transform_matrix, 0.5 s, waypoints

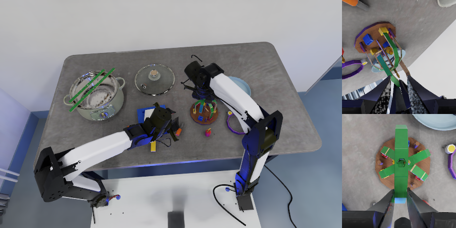R 359 -166 179, 27 -16 -95, -48 -88 1, 13. L 275 -33 195, 65 -50 -58, 76 41 50, 20. Camera -118 -3 891, 50 -2 -87, -7 -100 -2
right matrix: 0.836 -0.477 0.272 0.359 -0.449 -0.879 -0.160 -0.166 0.315 0.011 -0.949 0.179; gripper: 0.013
left matrix: 0.011 0.763 0.646 0.275 0.762 0.412 -0.500 -0.033 -0.648 0.497 -0.577 0.195; gripper: 0.020

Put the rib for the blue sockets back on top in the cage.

right matrix: 0.807 -0.510 0.296 0.358 -0.480 -0.860 -0.174 -0.174 0.344 -0.002 -0.939 0.163; gripper: 0.000
left matrix: 0.008 0.763 0.646 0.275 0.762 0.414 -0.499 -0.034 -0.648 0.496 -0.578 0.196
